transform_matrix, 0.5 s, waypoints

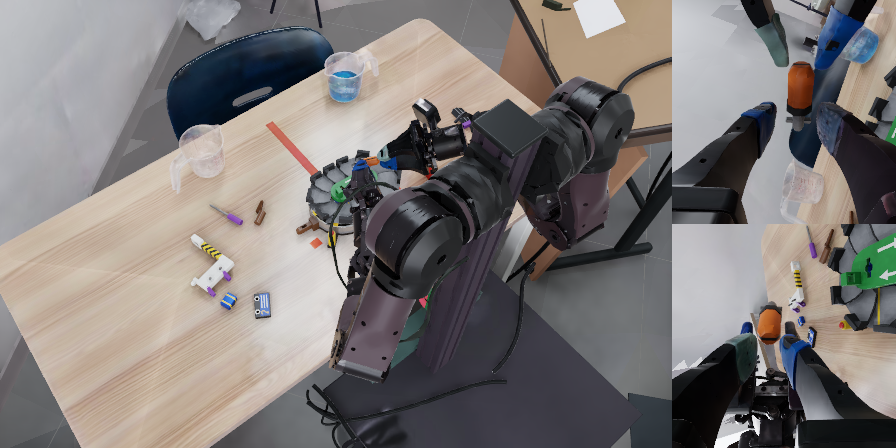R 265 -27 197, 53 78 -33, -13 -31 -94, 15. L 275 6 187, 84 -54 8, -12 -31 -94, 28. Camera -261 462 1105, 43 -31 -85, -59 -81 0
right matrix: 0.841 -0.127 0.526 0.265 -0.537 -0.314 0.783 -0.027 0.066 -0.941 -0.332 0.197; gripper: 0.015
left matrix: -0.534 -0.118 0.837 0.275 -0.780 -0.314 -0.542 0.006 0.327 -0.942 0.076 0.187; gripper: 0.028

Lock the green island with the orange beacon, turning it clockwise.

right gripper: 0.000
left matrix: -0.529 -0.122 0.840 0.243 -0.784 -0.309 -0.538 0.028 0.326 -0.943 0.068 0.182
